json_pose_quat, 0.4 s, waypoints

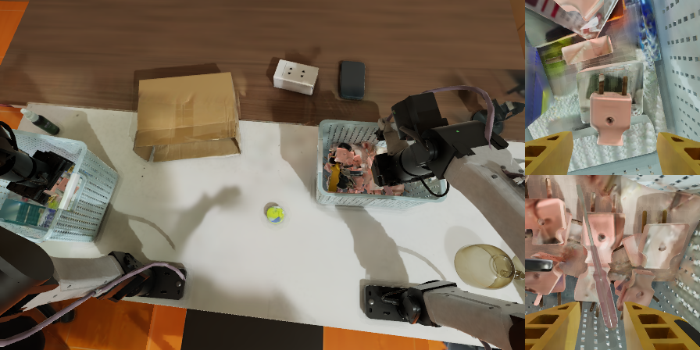R 280 -244 105, 17 -3 -99, 24 -97 7, 28. L 208 532 93, 9 19 -98, 94 -35 1, 54. Camera 53 0 719, 31 6 -95, 8 -100 -4
{"right": {"position": [0.280, -0.244, 0.105], "rotation": [0.023, 0.988, 0.125, 0.082], "gripper": 0.028}, "left": {"position": [0.208, 0.532, 0.093], "rotation": [0.053, -0.817, -0.567, -0.089], "gripper": 0.054}}

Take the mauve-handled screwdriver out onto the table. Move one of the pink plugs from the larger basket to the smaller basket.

{"right": {"position": [0.281, -0.247, 0.074], "rotation": [0.027, 0.989, 0.129, 0.062]}, "left": {"position": [0.210, 0.538, 0.070], "rotation": [0.058, -0.817, -0.569, -0.075]}}
